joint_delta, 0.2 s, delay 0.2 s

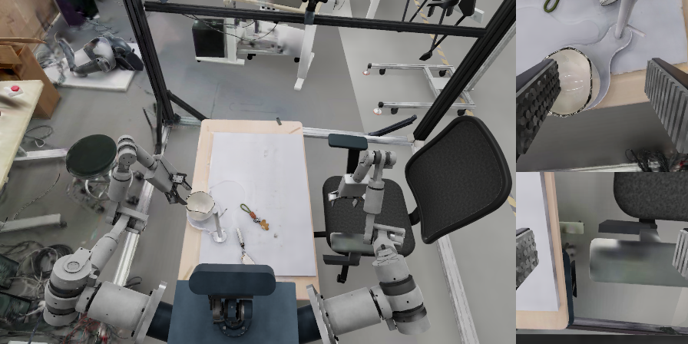R joints -60 79 119 -105 20 141 -3, 451 -414 208, -3 0 -100, 3 -100 0, 81. L joints 28 89 -91 -97 -63 131 31, 423 224 305, -5 -42 -91, -99 13 0, 56. Camera -141 -31 1326, 56 -2 -83, 1 -100 3

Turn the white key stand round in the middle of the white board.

L423558518699396487775499
